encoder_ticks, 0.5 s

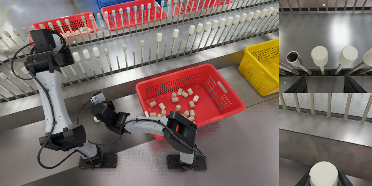R joints 71 106 74 7 34 13, 261 229 196, 77 53 -36, 57 -82 3, 27. L joints 17 90 120 -68 -2 -1, 376 357 398, 73 26 -63, 33 -94 0, 44. Camera -116 -4 874, 54 3 -84, 2 -100 -2
2855,3251,2886,2126,2433,2194,27,2243,3076,3410,1273,2027,2033,44

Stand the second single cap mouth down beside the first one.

2868,3328,2772,2296,2449,2214,23,2243,3076,3410,1273,2027,2033,44
